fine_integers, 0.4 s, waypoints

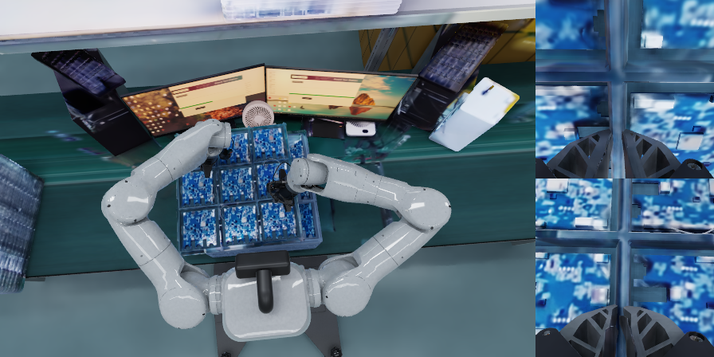R 309 -56 216, -2 41 -91, 100 5 0, 6. L 448 205 219, -2 31 -95, -100 -4 1, 6. Camera 8 -14 1266, 34 -2 -94, -7 -100 -1
30918,-5572,21635,-19367,-20258,-4119,604,44813,20496,21927,-20979,20155,3411,586

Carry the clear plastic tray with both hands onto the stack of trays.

30869,-12632,21177,-19438,-20186,-4272,0,44746,13457,21299,-20980,20124,3297,0
